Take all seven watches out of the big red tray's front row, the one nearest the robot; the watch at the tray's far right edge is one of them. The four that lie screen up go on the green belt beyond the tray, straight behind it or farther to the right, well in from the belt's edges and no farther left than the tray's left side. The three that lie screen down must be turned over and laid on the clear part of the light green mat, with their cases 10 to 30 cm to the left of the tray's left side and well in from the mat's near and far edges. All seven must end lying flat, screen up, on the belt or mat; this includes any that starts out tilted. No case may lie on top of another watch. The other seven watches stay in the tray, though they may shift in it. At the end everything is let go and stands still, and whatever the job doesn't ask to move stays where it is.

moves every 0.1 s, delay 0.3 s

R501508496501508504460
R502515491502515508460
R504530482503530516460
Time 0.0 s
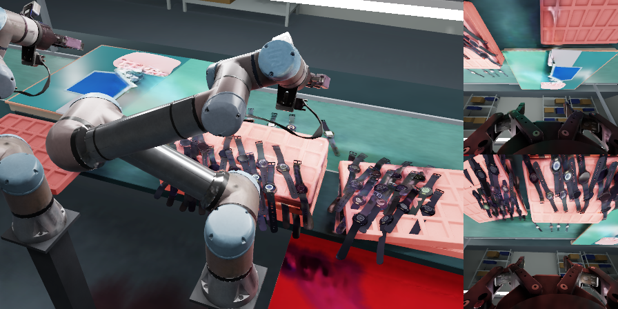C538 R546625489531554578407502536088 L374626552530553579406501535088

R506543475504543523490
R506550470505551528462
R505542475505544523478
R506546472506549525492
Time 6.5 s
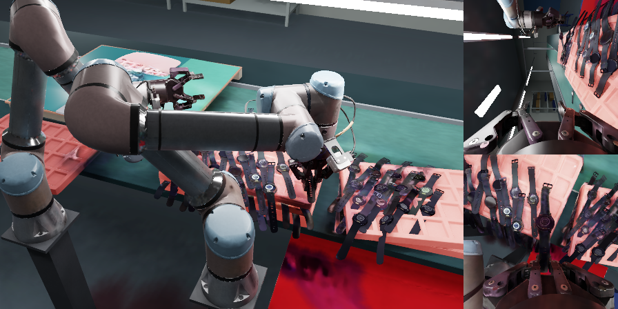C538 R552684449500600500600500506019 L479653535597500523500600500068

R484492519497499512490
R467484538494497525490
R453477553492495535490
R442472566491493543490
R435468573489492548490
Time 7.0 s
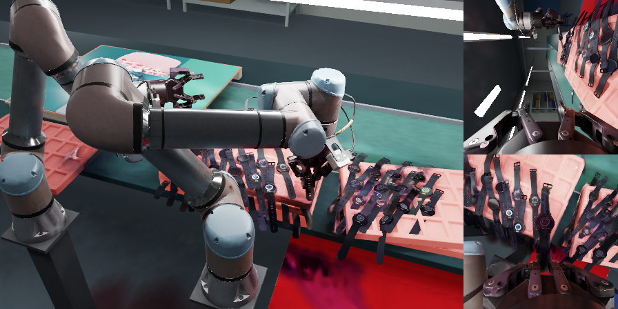C538 R549682452494600499600507507019 L479653535597500523500600500068

R431465577488492551490
R430464578488492552490
R430463579488492553490
R430462580488492553490
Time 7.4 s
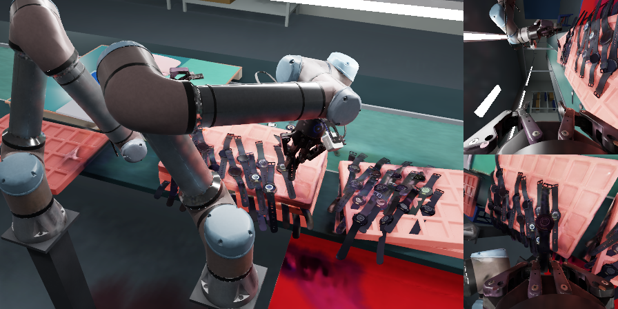C538 R538676466464593492592537511019 L479653535597500523500600500068

R431462580488491553490
R432462581488491553490
R435464577488492550490
R439466573489492547490
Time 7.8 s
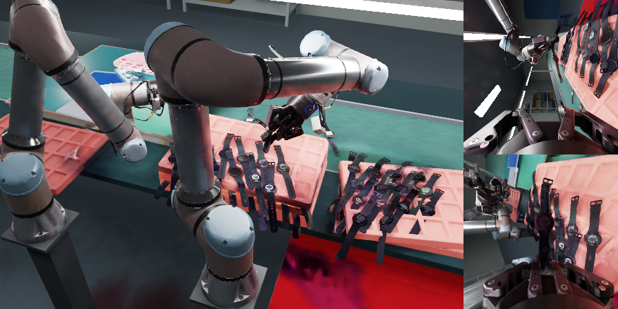C538 R519666487425563479562578511019 L479653535597500523500600500068

R447471564490494541490
R455476555491495535490
R466482542493496527490
R475487531495497520490
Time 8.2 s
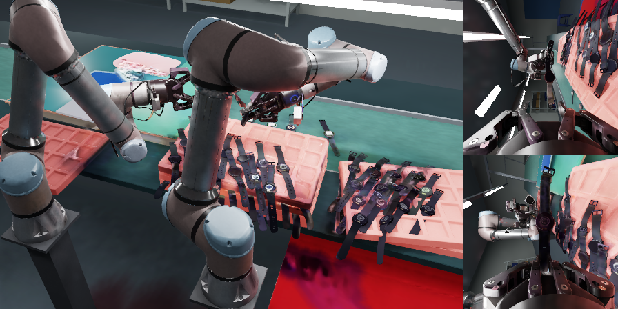C538 R505658503410530469529595507019 L479653535597500523500600500068

R484493520497498512490
R490496512498499507490
R495499506499499504490
R497500503
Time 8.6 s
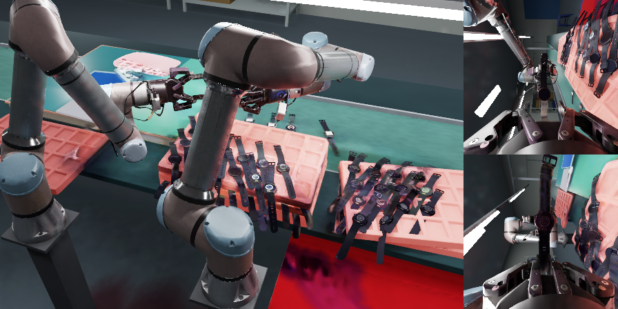C538 R495652514407503465503600501019 L479653535597500523500600500068

R498501502
hold
hold
hold
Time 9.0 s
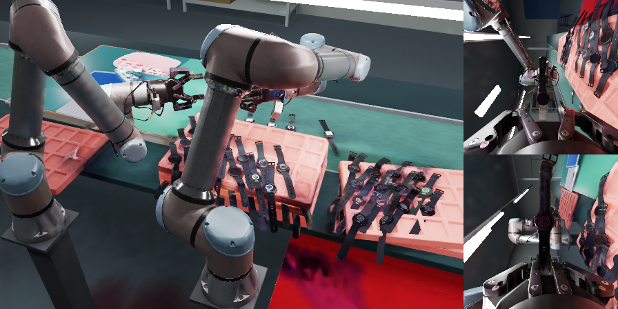C538 R494652516407500464500600501019 L479653535597500523500600500068

hold
L507500503
L514499505
L528499509
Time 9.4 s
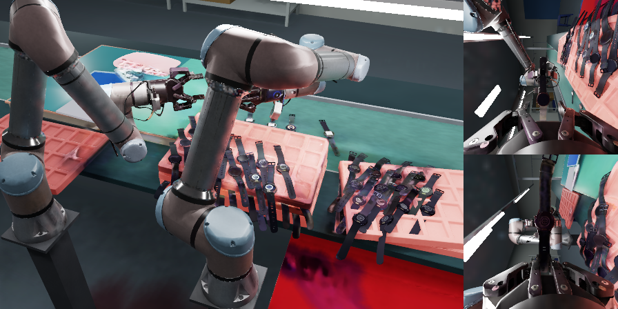C538 R494652516407500464499600500019 L479653535597500523500600500068

L540500512
L543500512
L543500511
L535501509
L527501506
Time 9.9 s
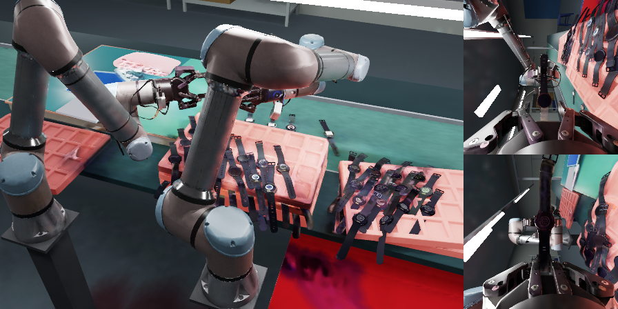C538 R494652516407500464499600500019 L486652537597500523501600500068

L518501504500500501460
L512501502500500501460
L507501501500500501460
L504501500
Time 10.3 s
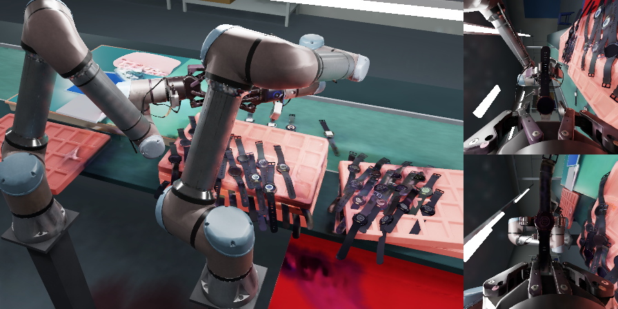C538 R494652516407500464500600500019 L494652539597500523501600500068

L502501500500500500460
L502499499500500500460
L501500499500500500460
R500500500500500500521 L501500499500500500460
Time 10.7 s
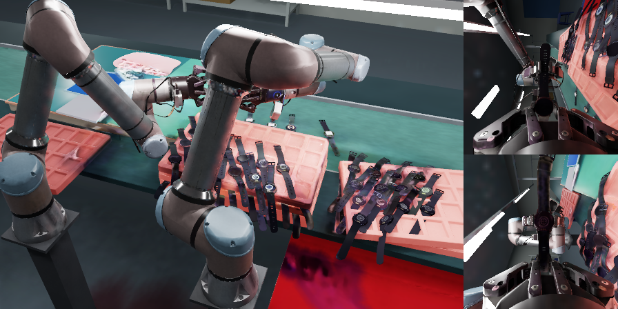C538 R494652516407500464500600500019 L495652540597500523500600500042

R501500500500500500521
R501500500500500500521
R502500501500500500521
R516501505500500499518 L482502500500500501490
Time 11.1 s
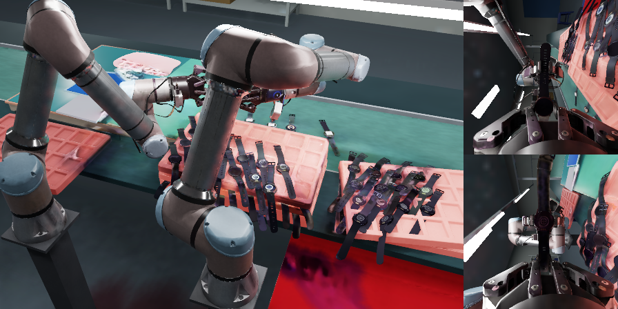C538 R494652516407500464500600500019 L495652540597500524500600500042

R530502509 L465503500499500503490
R538510498502501489500 L448513518496499513490
R541517486505502480500 L436521537493498523490
R535526467508503468500 L431531556490497533490
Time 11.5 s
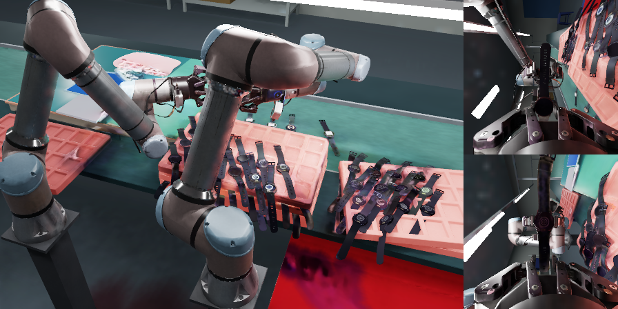C538 R495652516407500464500600500040 L495653539597501523499600500042

R528531452511504460500 L428537569488497539490
R523536442512505455500 L426541576486496542490
R520539436513506452500 L425542579485496544490
R519540434513506450500 L424542580485496545490
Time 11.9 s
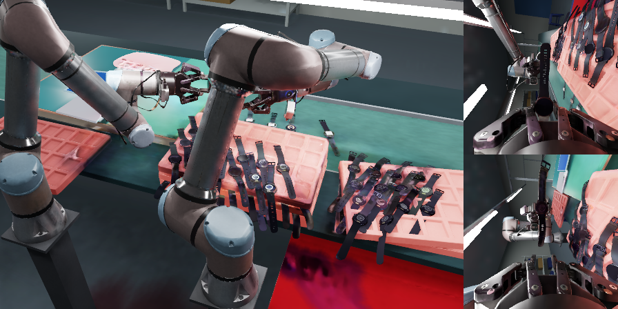C538 R504656513407515465514599504040 L482657547595518524483598495042

R519541433513506449500 L424541581484496545490
R519541432513506449500 L423541581484496545490
R519541432514506449500 L422540581484497546490
R519540432514506449500 L422540581485497546490
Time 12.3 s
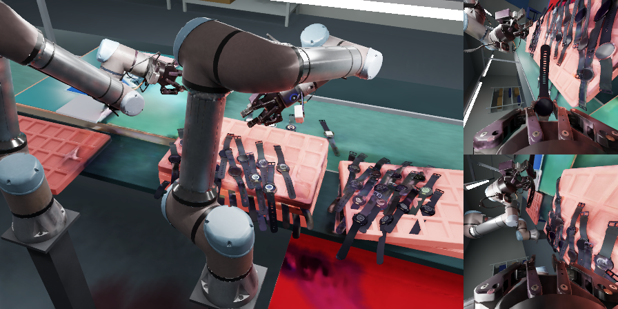C538 R509664498419552472551585513040 L465668566581554523449584483042

R519540432514506449500 L422542581485497546490
R520540433513506450500 L422541580485497546490
R520540433513506451500 L423541580485496546490
R521543438511505459500 L431549572486497541490
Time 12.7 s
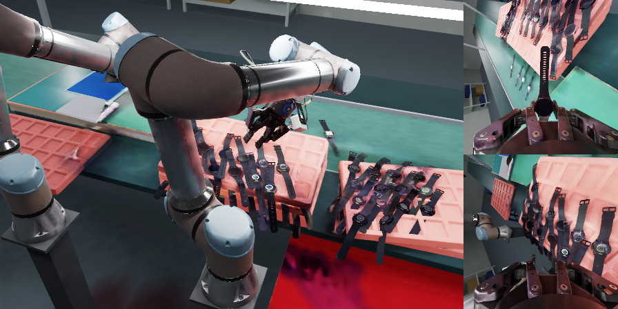C538 R513674482448584484582554519040 L447678587554582517423557472042

R521546443509504467500 L438556564488497537490
R519543455505503478500 L454566546491498527490
R516539465503501487500 L468573531494499518490
R511528477501501493500 L481565518497499511490
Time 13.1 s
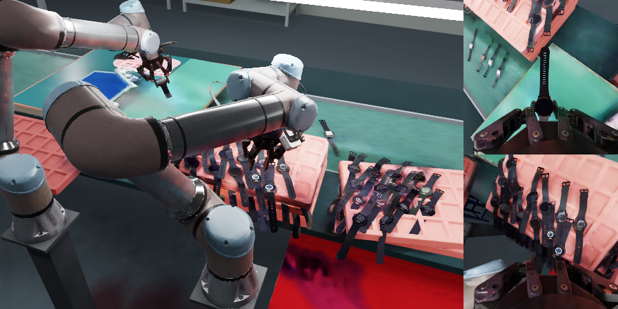C538 R518683466485599496597516518040 L430689606520598507409521464042

R507518486500500497500 L489556509498500506490
R504510493 L494541505
R502505497 L496530501
R501503498 L497520501500500501518
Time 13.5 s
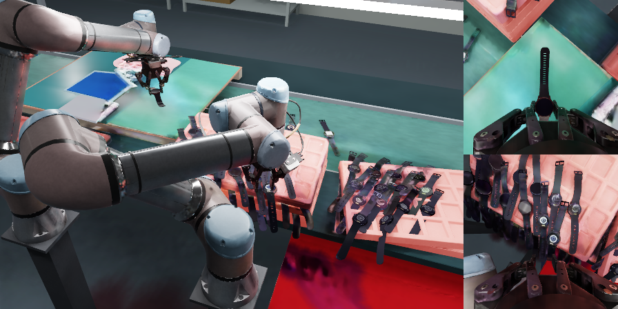C538 R522693456499600500599501517040 L421706615501600501407501462042

L498513500500499500518
L498508500500499500518
L498505500500499500518
L498503500500500500518
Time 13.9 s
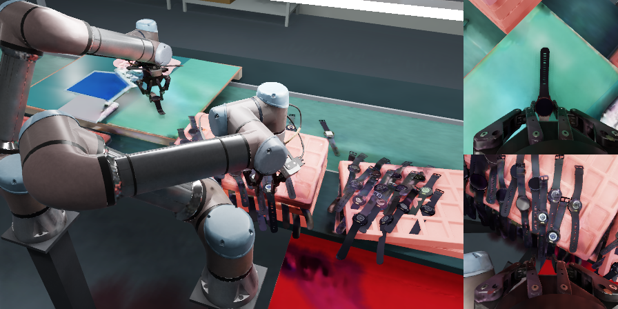C538 R523694455500600500599501517040 L420713615500600500407500463042

L498502500
L498502500
hold
hold
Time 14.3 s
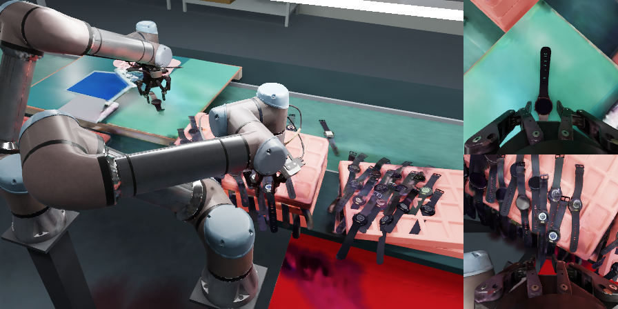C538 R523695455499600500599501517040 L420714615500600501407500462060

hold
hold
hold
R499505500 L501486500
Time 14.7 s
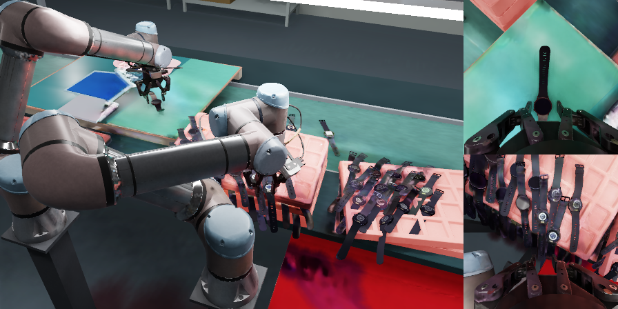C538 R523695455499600500599501517040 L420714615500600500407500462060

R498511500 L501472500
R496521500500501500500 L505449494501500497508
R495530499 L510428488502500493508
R495531499500502500500 L522424471505501484508
R496529499 L534425457507502477508
R498526500 L546434439510502468500
R499523500 L555441427512503461500
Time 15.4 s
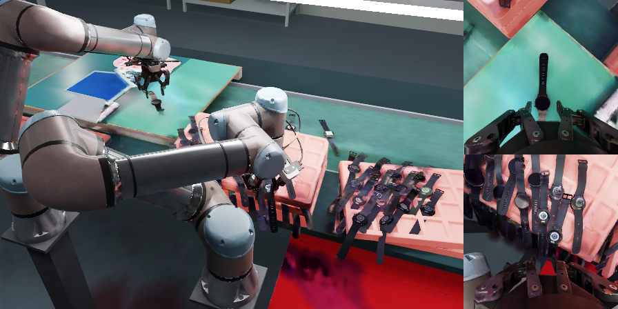C538 R522700455500600500599500516040 L421702614503600501407503463065

R499519500 L560446418514503457500
R499516500 L563449413514504454500
R499512500500500500460 L563450410515504453500
R499509500500500500460 L563450409515505452500
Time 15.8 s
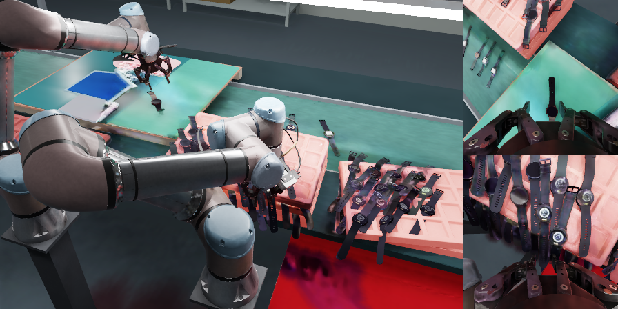C538 R521706455500600500599500515040 L433687600530595510411531465068

R500506500500500500460 L563450407515505452500
R500504500 L562450407515505452500
R500496500500500500470 L562450406515505452500
R500488500500500500481 L561449405514505452500
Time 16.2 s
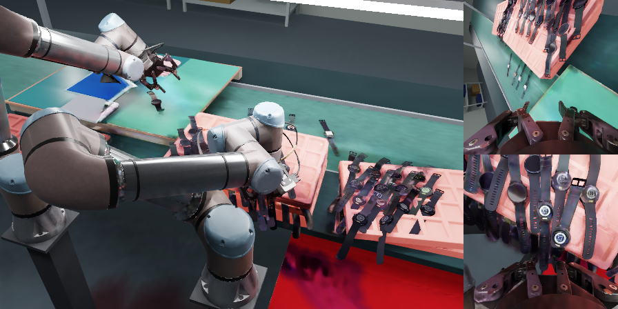C538 R521708455500600500599500515035 L447678582560578519427563473068

R500468499500500500482 L557452409513505454500
R500449500500500500482 L554455413513504456500
R500436500 L546460424511504461500
R500429500 L539465434509503467500
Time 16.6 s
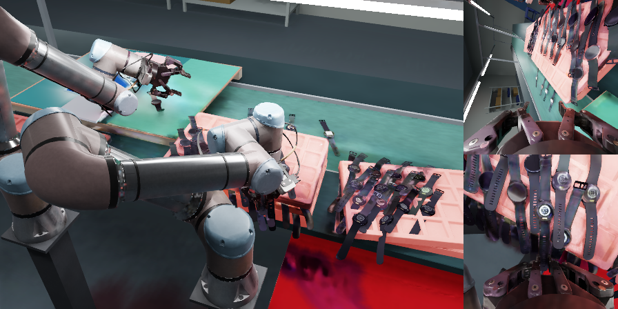C538 R521708455500600500599500515018 L463666561585546524456589486068

R500438500 L528473450506502475500
R500449499 L521480463505502481500
R500466499 L513488477503501488500
R500479499 L508493486502501493500
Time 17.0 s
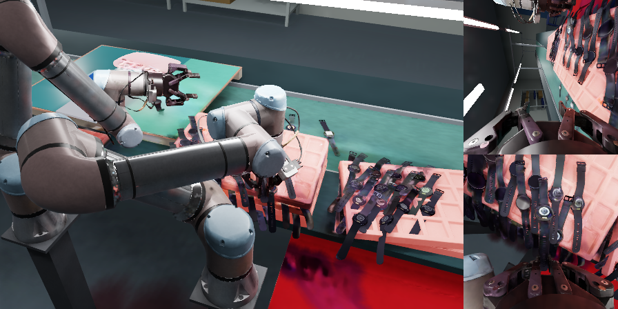C538 R521692455499600500599501515018 L476656541596511524490599497068

R500489500 L504496493501500496500
R500494500 L502498496
R500497500 L501499498
hold
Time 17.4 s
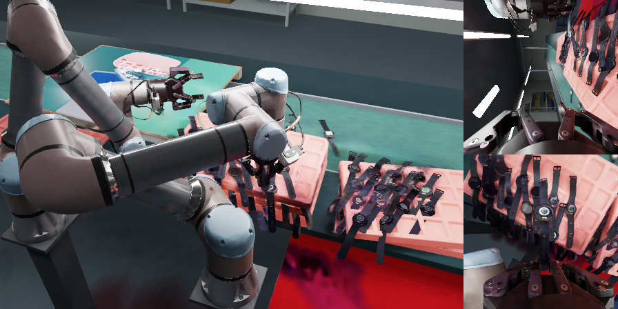C538 R521684455499600500599501515018 L479653535597501523499600500068

hold
R500502500
R500502500
R500502500
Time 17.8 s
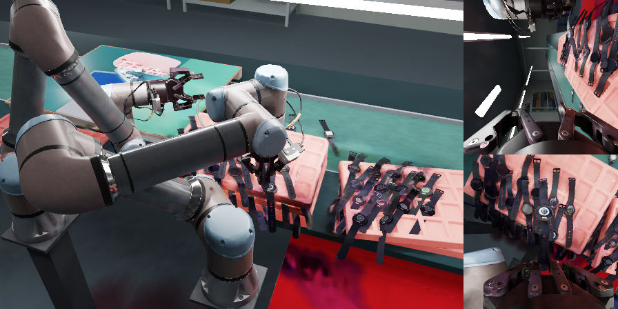C538 R521683455500600500599500515018 L479653535597500524500600500068

R500502500
hold
hold
R496497508499499506490
R493492516497498512490
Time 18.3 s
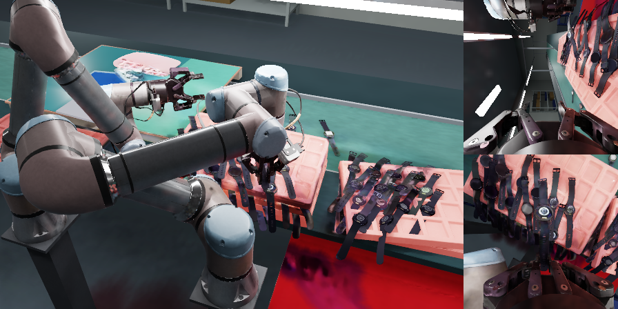C538 R521683455500600500599500515018 L479653535597500524500600500068

R486484532494497524490
R480476545491496535490
R475470556489495543490
R473467563487495548490
R471465566486495550490
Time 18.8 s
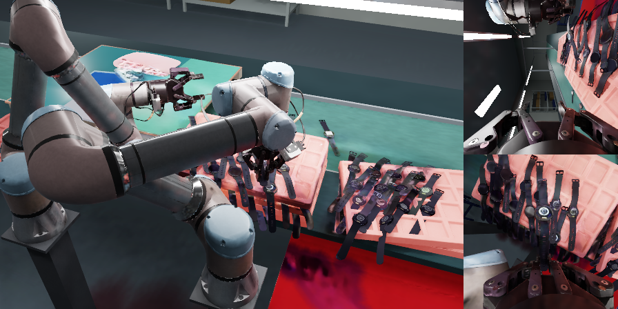C538 R520682458490599497598510516018 L479653535597500524500600500068

R471463568486495551490
R471463569486495552490
R472462569486494552490
R472462569486494552490
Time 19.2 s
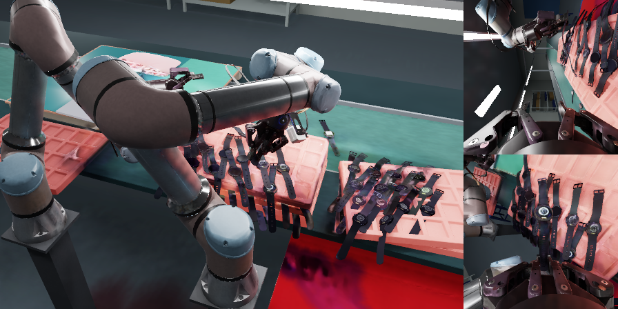C538 R512673474450585485583552517018 L479653535597500524500600500068

R473462570486494552490
R475463567487495549490
R476465564487495547490
R480470555489496540490
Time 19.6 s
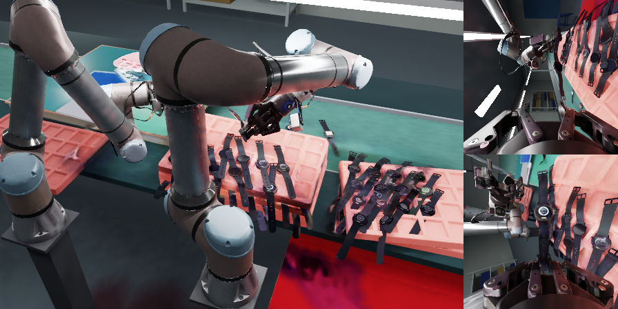C538 R505664490420553473552584513018 L479653535597500524500600500068

R483474548490497535490
R487481537493498526490
R490486528494498519490
R494491518496499512490
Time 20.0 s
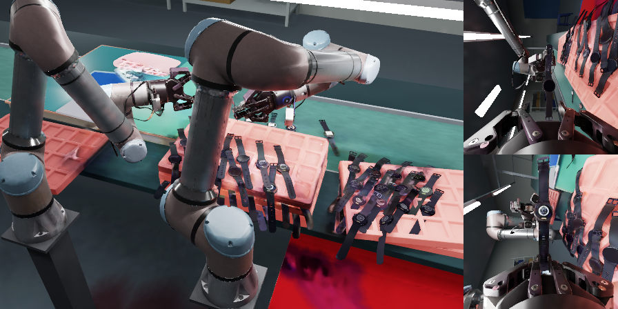C538 R500657503408521466520598506018 L479653535597500524500600500068

R496494511498499507490
R498497506499500504490
R499498503
R500499502
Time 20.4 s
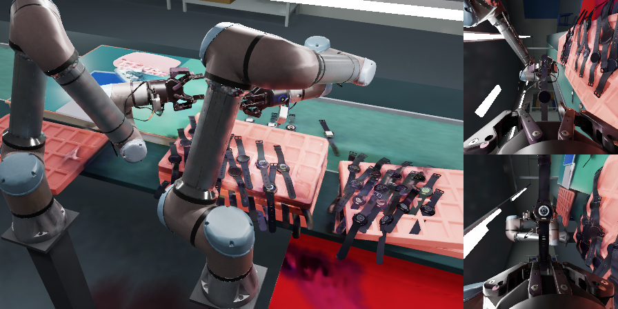C538 R497653511407502464502600500018 L479653535597500524500600500068

hold
hold
L507500502
L515500504
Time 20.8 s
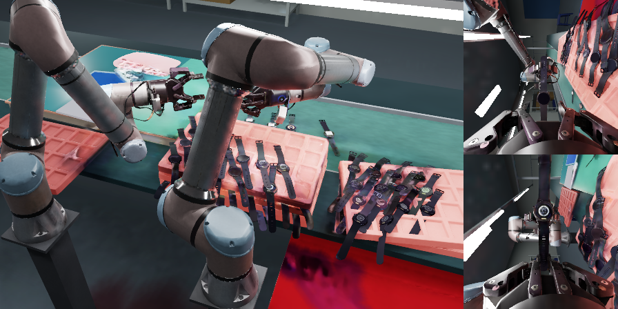C538 R497653511407500464500600500018 L479653535597500524500600500068

L529501507
L541503510
L545503511
L544503510
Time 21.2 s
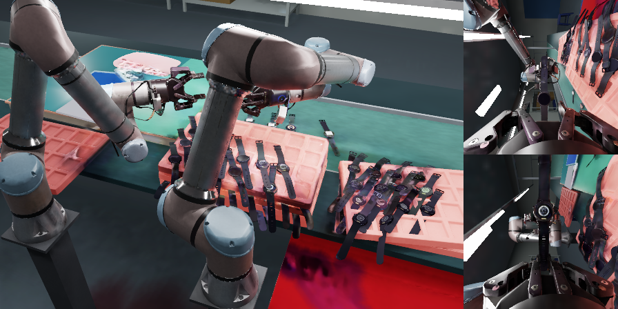C538 R497653511407500464500600500018 L480652535597499524501600500068

L536503508
L528502506
L519502504499501501460
L512502503499501501460
